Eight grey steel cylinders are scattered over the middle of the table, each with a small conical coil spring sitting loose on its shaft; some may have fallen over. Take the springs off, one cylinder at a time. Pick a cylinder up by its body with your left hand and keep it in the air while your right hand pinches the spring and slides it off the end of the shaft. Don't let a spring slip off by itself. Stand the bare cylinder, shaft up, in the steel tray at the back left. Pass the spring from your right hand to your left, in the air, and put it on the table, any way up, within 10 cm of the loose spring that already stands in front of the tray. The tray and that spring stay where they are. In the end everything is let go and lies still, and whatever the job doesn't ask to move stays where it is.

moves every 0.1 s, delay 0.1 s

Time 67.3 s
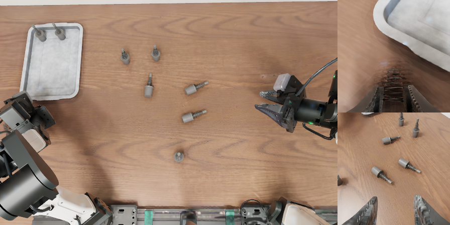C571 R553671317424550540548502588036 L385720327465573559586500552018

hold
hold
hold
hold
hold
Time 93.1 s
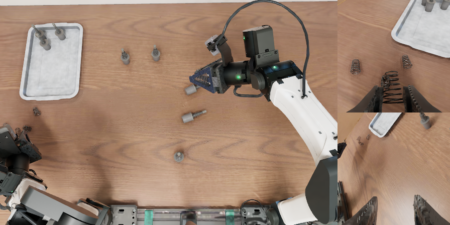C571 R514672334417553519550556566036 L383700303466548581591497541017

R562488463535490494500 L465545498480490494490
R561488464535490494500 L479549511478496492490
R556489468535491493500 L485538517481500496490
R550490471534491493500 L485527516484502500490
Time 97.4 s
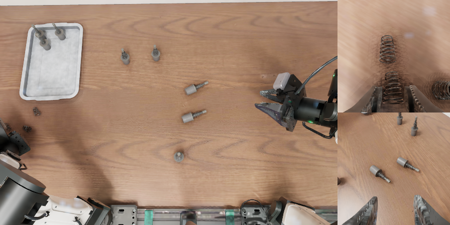C571 R553671318424551541548502588036 L369720306465573558586500552031

L498498501
L500477498504501502500
L502455495508502503500
L527449497505510504500
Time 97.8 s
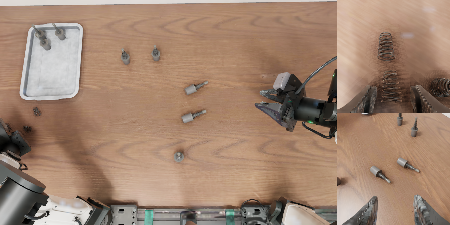C571 R553671318424551541548502588036 L370719306466574558586498552031

L549451502502518507500
L567472503493524509500
L572487505486526511500
L572493506484528513507
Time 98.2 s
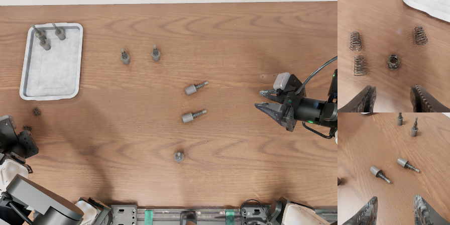C571 R553671318424551541548502588036 L387708305475575561593501537031

L569494505484528514507
L565486510487526514505
L562478515490523513500
L561482514490522512500
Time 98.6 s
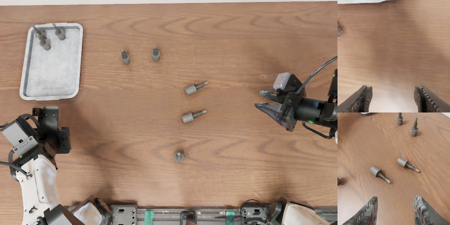C571 R553671318424551541548502588036 L419707307492586551599512496039

L558484515490521511500
L560485515490520511505
L562485516491520510505
L565486517491520509505
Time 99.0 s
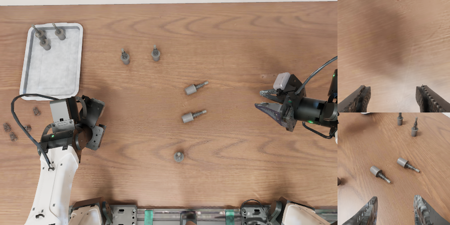C571 R553671318424551541548502588036 L440705310499592539592515465043

L567487517491520509500
L570488518490521508500
L572488518491521508500
L578489517490524504505
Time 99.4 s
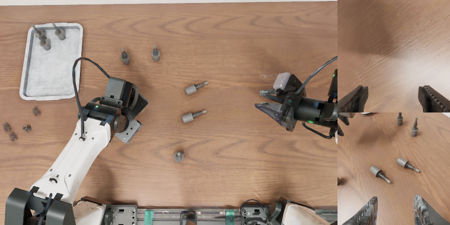C571 R553671318424551541548502588036 L466704312501598521576513436047

L584489514488528501505
L582491513488527500500
L581492512489527500500
L570499511490523502500
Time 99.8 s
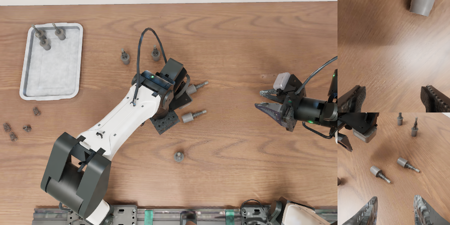C571 R553671318424551541548502588036 L492703316499600504553504415051

L561505511490520504500
L537514513494511508500
L520519516499505511500
L506511513502501509500
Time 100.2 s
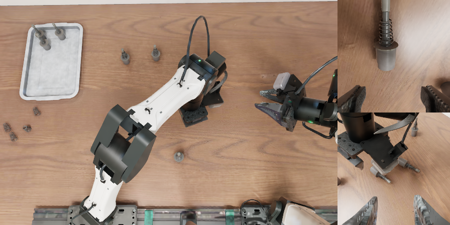C571 R553671318424551541548502588036 L509707318491599491536495407051

L502502511504500505500
L501495508505500502500
L502494506504500501500
L502494505504500501500
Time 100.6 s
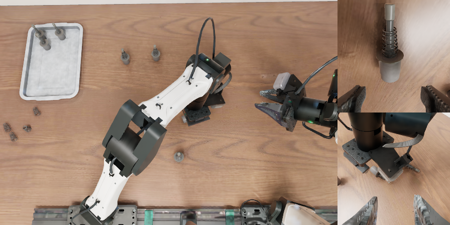C571 R553671318424551541548502588036 L509710320486599490536496407051

L502494505504500500500
L502494505503500500500
L502494505503500500500
L503494505503500500500
L503494505503500500500
L503494505503500500500
L502495504503500500500
L502495504503500500500
L502496503
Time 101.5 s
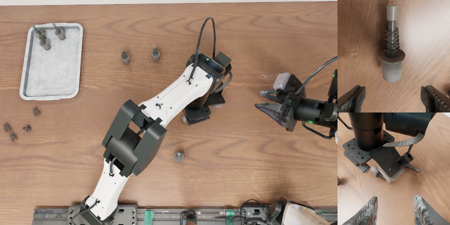C571 R553671318424551541548502588036 L509710320486599491536497407051

L502496503
L502496503
L502496503
L501496503
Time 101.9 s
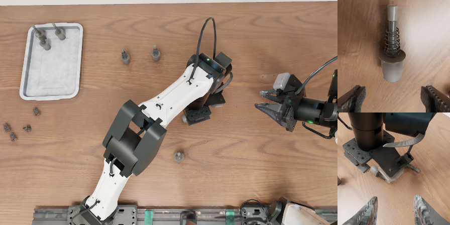C571 R553671318424551541548502588036 L510709321485599492535498407051

L501497502
L501498501
L501498501
L500498501
L500498501
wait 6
L501508500499500503500
L502517500498499507500
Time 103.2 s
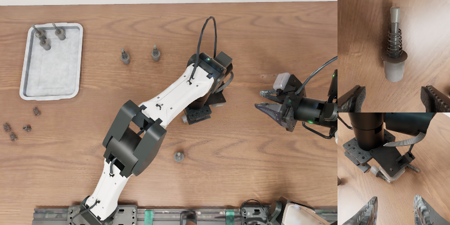C571 R553671318424551541548502588036 L510709321485599493536499407051

L502526499496499510500
L500535496495499512500
L498534496495499511500
L497529497496499510500
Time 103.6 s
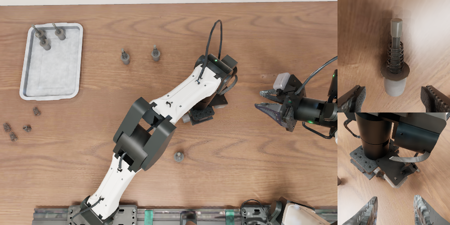C571 R553671318424551541548502588036 L511715322478597491536499407051

L497520498497499507484
L497514497498500505484
L498510497499500504460
L498508497499500503464
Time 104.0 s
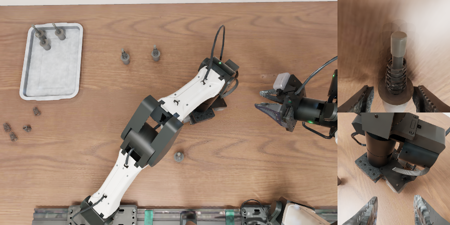C571 R553671318424551541548502588036 L511719322473596489536500407031

L498509498499500503475
L497508498498500502475
L494490495499500494475
L492472492500500485490
